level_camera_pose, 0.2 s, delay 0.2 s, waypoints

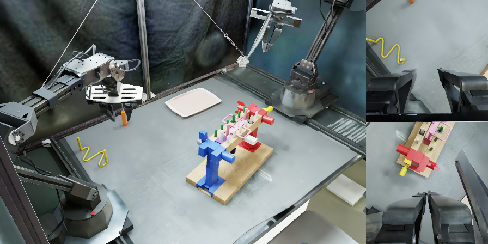R 261 402 920, -21 93 -29, -96 -14 24, 0. L -184 545 743, 3 95 32, 100 -3 -2, 32. Camera 755, 0 60 80, 100 0 0
R565601480479593471404486524000 L454636436503595532600497498032

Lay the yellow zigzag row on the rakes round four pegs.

R571601486475593472411488544000 L446647438496595529598499518031
